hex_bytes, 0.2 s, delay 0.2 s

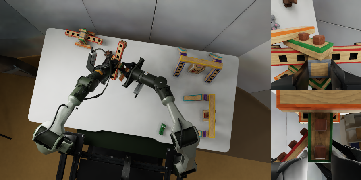R -63 1055 229, -79 41 45, -53 -9 -84, 31. L -105 1062 249, 45 71 54, 28 -69 67, 31. Camera 1295, 0 99 11, 100 0 0

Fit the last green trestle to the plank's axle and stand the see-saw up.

7FA7FE802800800800FFF800800800800800800FFF
